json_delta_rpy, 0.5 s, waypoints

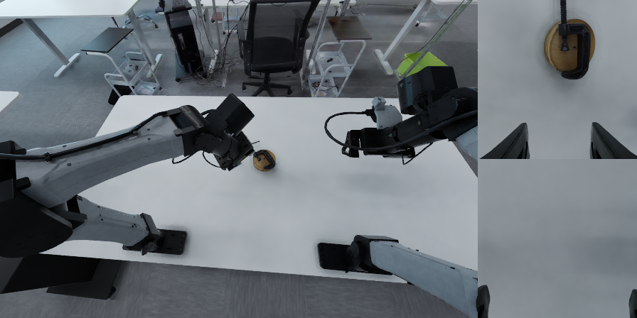R 260 -300 208, 33 2 -94, 4 -100 -1, 98. L 245 33 167, 30 -35 -88, 48 -75 46, 44. Camera -27 8 620, 50 8 -86, 8 -100 -4

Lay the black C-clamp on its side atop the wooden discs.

{"done": true}
